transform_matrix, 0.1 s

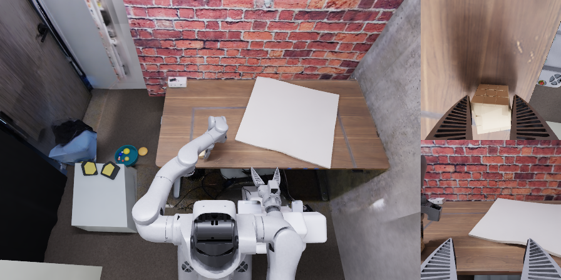R 346 -260 239, 94 0 -34, -1 -100 -1, 119. L 547 66 40, -3 25 -97, -98 -18 -2, 75. Camera -131 -1 1399, 49 2 -87, 0 -100 -2
right matrix: 0.342 -0.006 0.940 0.346 -0.011 -1.000 -0.002 -0.260 0.940 -0.010 -0.342 0.239; gripper: 0.119
left matrix: 0.181 -0.983 -0.031 0.547 -0.951 -0.183 0.250 0.066 -0.252 -0.015 -0.968 0.040; gripper: 0.075

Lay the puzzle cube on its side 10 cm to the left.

left matrix: 0.173 -0.984 -0.031 0.546 -0.953 -0.176 0.247 0.063 -0.248 -0.013 -0.969 0.039; gripper: 0.069
